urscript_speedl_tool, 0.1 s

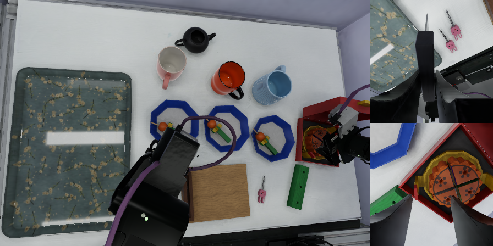R 570 607 41, -14 93 33, 81 -9 59, 51. L 25 529 -56, 10 98 14, 84 -1 -55, 18. Camera 708, 21 97 15, 98 -21 0

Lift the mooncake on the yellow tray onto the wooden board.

speedl(in_tool([-0.001, 0.004, -0.009, -0.04, 0.04, 0.01]), a=5) # right
rq_move(93) # right
speedl(in_tool([0.000, 0.000, 0.000, 0.00, 0.00, 0.00]), a=5) # left
rq_move(255) # left
